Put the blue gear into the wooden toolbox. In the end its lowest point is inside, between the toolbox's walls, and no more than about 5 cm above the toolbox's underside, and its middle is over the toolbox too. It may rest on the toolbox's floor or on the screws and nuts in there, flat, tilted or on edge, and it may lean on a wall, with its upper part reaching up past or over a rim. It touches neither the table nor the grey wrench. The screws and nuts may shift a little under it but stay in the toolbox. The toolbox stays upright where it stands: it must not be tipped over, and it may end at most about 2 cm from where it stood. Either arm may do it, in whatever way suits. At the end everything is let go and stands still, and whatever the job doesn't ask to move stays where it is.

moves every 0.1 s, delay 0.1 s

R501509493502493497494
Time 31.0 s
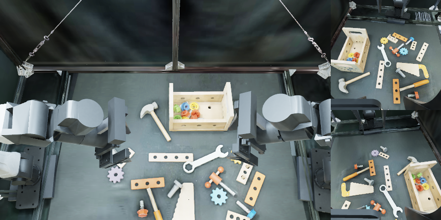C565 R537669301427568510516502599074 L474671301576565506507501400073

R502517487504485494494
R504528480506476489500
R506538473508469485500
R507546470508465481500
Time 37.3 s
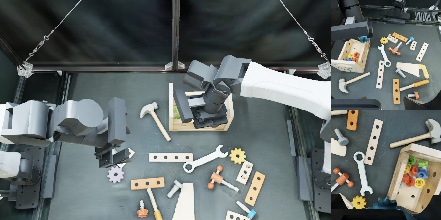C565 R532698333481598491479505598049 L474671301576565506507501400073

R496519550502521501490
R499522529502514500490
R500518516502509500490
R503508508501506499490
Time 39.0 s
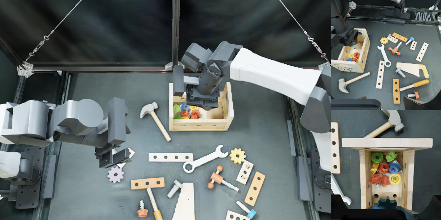C565 R531707348480598498502503600049 L474671301576565506507501400073

R518526502500500491490
R519532503501499489490
R515533502501499490490
R512531501501498491490
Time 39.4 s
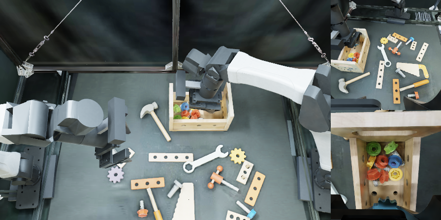C565 R536714349488599497504503600049 L474671301576565506507501400073

R507522501501498495490
R504516501501498498490
R502509501
R502504500
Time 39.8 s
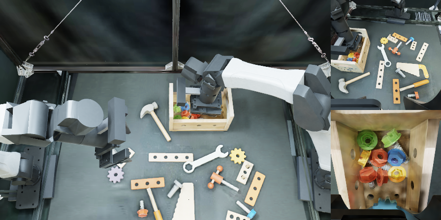C565 R538722349493600498504502600049 L474671301576565506507501400073

R502503499500498499514
R502503500500498499506
R502503500500498499506
R501503500
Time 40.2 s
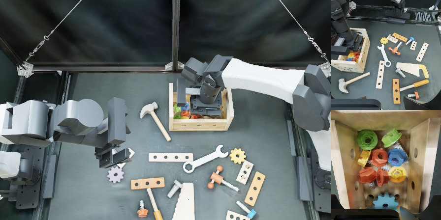C565 R538722349493600498504502600056 L474671301576565506507501400073

R501503500
R501502500
R499492500
R497481500
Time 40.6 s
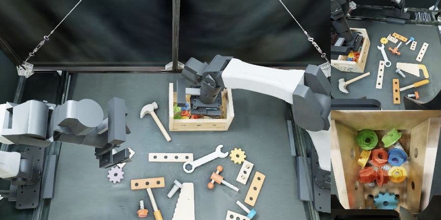C565 R539722349493600498503502600055 L474671301576565506507501400073

R492463501500499502500
R484447504502499506500
R479435505503500509519
R479432504503500510519
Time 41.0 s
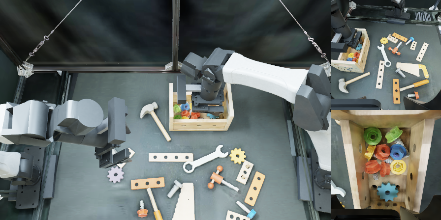C565 R539713349497600496503504600060 L474671301576565506507501400073

R481445502502500509508
R484462501501500507500
R489482498500500504500
R491492496499500503500
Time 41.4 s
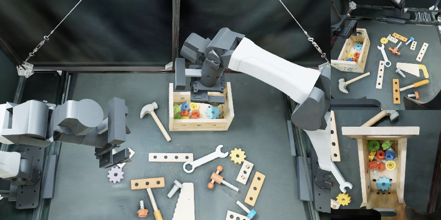C565 R536697351492600500503501600074 L474671301576565506507501400073

R492493495499500504500
R493491496499500504500
R493490496499500504500
R492490496499500504500
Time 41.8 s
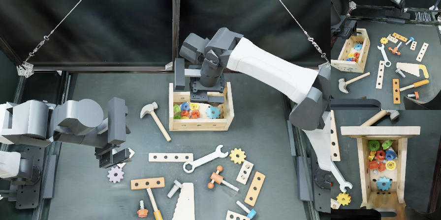C565 R536697351492600499503501600074 L474671301576565506507501400073

R493492496499500504500
R496496497
R498498497
R499498498
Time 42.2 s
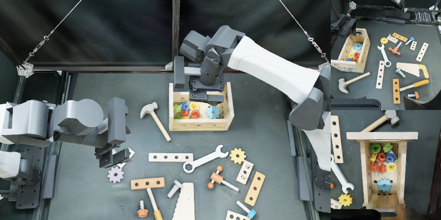C565 R535695350490599498502502600074 L474671301576565506507501400073

R499498499
hold
hold
hold
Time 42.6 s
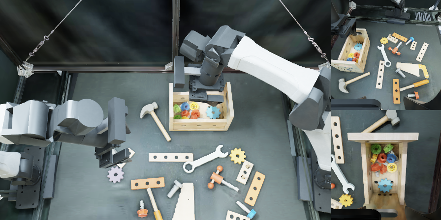C565 R535695350489599498503503600074 L474671301576565506507501400073

hold
hold
hold
hold
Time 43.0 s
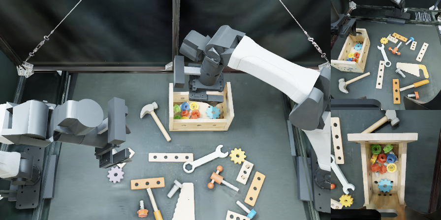C565 R535695350489599498503502600074 L474671301576565506507501400073

hold
hold
hold
hold
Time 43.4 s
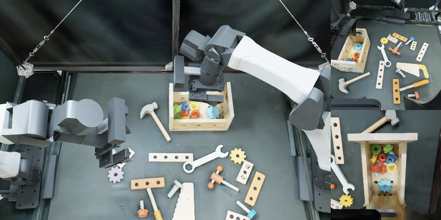C565 R535695350489599498503502600074 L474671301576565506507501400073

hold
hold
hold
hold
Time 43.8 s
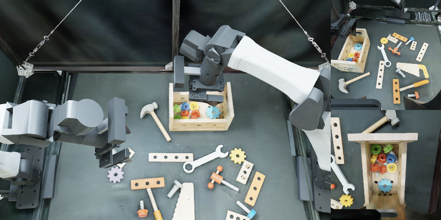C565 R535695350489599498503502600074 L474671301576565506507501400073

done
